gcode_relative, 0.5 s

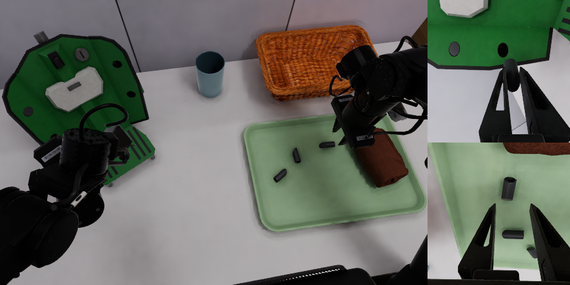R 334 -281 65, 2 2 -100, -100 -5 -2, 31. L 333 280 172, 76 36 -53, -42 -34 -84, 13. Camera 69 47 674, 43 -7 -90, -16 -99 0

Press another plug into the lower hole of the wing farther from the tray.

T1 G91 G1 X0.3 Y-3.2 Z-13.4 A-1.0 B0.6 C-5.0 S31.5
T2 G91 G1 X9.4 Y6.9 Z-5.1 A1.8 B0.4 C1.1 S0.0
